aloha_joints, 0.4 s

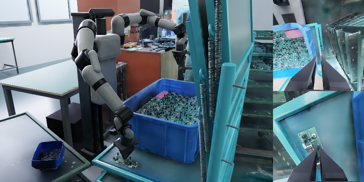R joints -58 38 -88 -54 -52 -51 -24, 369 -288 17, -17 5 -98, 25 97 1, 6. L joints -79 89 -74 -98 -107 -74 19, 278 460 313, 1 4 -100, 6 100 4, 14. Camera 916 -975 666, -54 77 -34, 82 57 0
[-1.375, 1.548, -1.293, -1.703, -1.866, -1.291, 0.325, 0.15, -1.013, 0.669, -1.539, -0.939, -0.907, -0.888, -0.421, 0.06]

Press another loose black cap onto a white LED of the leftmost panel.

[-1.375, 1.548, -1.293, -1.703, -1.866, -1.291, 0.325, 0.15, -1.003, 0.663, -1.535, -0.931, -0.918, -0.886, -0.412, 0.00]
